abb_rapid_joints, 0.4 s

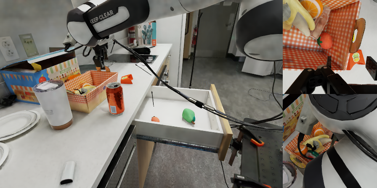R joints 44 59 -62 -67 27 123 150, 818 29 358, 31 -40 -86, 38 -78 50, 61. Camera 301 501 547, 49 -73 -47, -84 -54 -3
MoveAbsJ [44.3,58.6,-61.7,-67.4,26.6,122.5,149.8], vmax, fine, tool0;
g_MoveTo 61.5;

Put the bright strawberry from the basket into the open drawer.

MoveAbsJ [39.8,63.5,-60.3,-57.5,27.7,118.7,150.4], vmax, fine, tool0;
g_MoveTo 61.1;
